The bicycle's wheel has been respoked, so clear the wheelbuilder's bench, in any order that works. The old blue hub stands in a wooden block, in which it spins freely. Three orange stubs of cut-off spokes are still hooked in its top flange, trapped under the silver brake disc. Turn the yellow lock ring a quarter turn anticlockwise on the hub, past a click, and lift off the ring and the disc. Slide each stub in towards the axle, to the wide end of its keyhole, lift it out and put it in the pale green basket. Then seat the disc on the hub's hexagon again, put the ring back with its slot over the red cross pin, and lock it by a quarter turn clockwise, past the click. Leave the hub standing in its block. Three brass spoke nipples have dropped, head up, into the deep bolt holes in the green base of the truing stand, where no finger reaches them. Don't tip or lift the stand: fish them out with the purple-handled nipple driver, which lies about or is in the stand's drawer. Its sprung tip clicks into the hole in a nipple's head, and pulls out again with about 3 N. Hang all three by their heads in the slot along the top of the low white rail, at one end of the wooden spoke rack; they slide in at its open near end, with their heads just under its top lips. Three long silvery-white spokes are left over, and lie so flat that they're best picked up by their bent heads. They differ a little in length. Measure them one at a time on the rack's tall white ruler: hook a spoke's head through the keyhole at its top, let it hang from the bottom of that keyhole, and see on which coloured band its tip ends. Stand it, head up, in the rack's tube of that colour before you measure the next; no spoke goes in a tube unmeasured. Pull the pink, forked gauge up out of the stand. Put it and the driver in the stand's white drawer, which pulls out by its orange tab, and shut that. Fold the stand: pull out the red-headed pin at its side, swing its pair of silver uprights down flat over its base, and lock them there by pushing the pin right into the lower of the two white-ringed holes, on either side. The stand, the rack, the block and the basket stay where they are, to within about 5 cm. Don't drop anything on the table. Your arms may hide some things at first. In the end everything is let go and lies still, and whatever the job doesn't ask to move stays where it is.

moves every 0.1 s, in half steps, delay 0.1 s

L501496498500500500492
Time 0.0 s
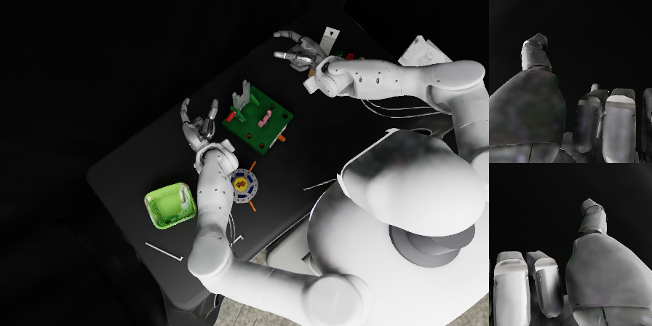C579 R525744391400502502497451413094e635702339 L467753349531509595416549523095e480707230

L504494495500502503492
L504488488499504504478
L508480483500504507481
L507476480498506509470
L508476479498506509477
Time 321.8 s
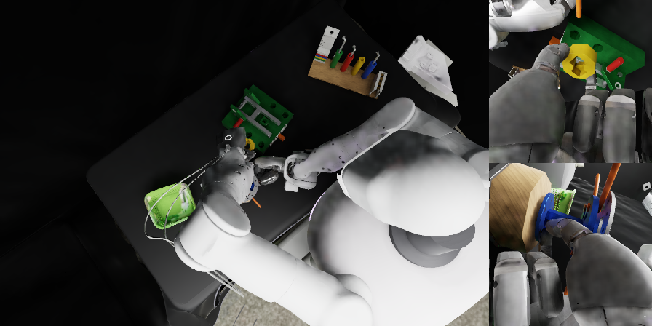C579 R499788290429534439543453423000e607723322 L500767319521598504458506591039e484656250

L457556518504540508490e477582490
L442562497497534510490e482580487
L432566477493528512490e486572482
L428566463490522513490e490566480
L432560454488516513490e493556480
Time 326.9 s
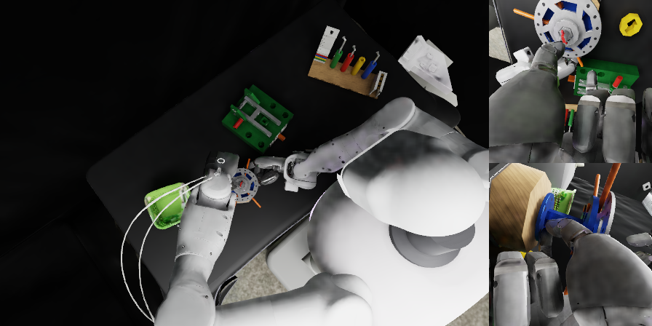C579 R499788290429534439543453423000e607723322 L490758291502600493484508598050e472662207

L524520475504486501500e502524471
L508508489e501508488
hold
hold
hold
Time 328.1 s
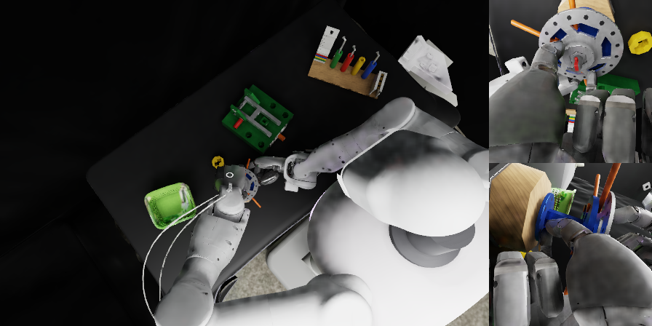C579 R499788290429534439543453423000e607723322 L494770286501600496474504597050e471668208

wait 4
L500502500
L500504500
L500504500
L500504500
L500504500
L500504500
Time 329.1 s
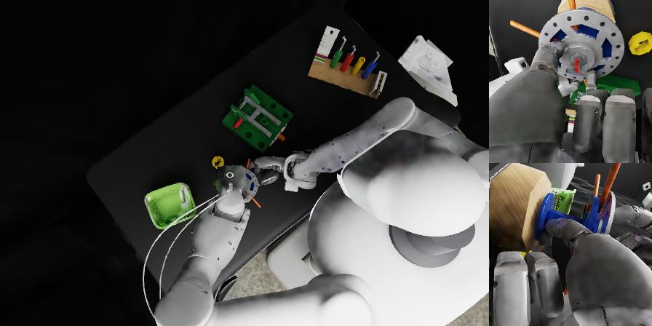C579 R499788290429534439543453423000e607723322 L494771286501600496474504597050e471669208

L500504500
L500504500
L500504500
L500504500
L500500500
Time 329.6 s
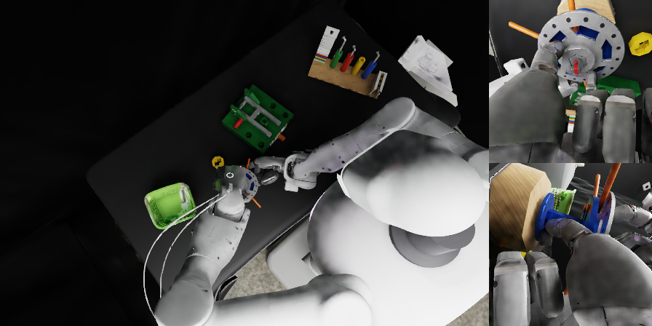C579 R499788290429534439543453423000e607723322 L494771287501600496474504597050e471669209

hold
L500500500
hold
L500500500500500500460
L500500500500500500460
L498500499500500500463
L498500499500500500463
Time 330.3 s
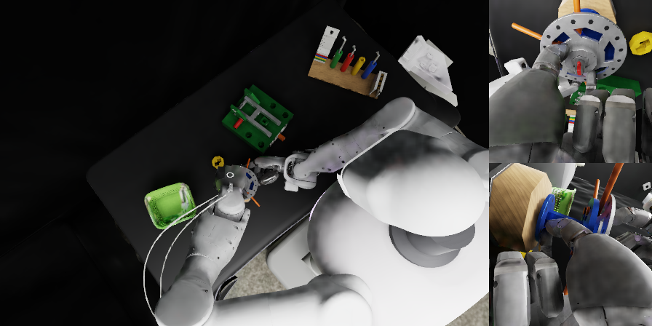C579 R499788290428534439543453423000e607723322 L494771287501600496475504597039e471669209

L498496499500500500463
L500492500
L499482502
L499474502
L499468502
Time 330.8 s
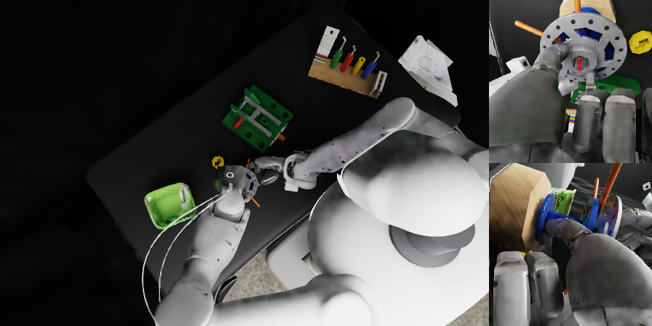C579 R499788290429534439543453423000e607723322 L494769286501600496475504597039e471668207

L500466503
L500462503
L499460502
L499476502
L500494503
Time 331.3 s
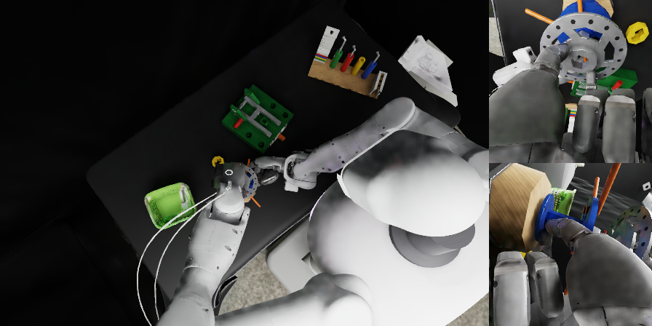C579 R499788290429534439543453423000e607723322 L494760287501600496475504597039e472665201

L502498501
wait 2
L496498489
L491494478
L491492476
L490492477
